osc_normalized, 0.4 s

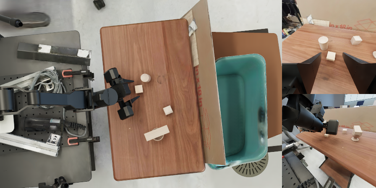R 531 50 56, 78 24 -58, 30 -95 0, 56. Camera 558 -137 1533, 0 11 -99, 100 -6 -1

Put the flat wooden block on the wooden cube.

[0.043, 0.009, -0.093, 0.001, -0.003, -0.002, -0.33]
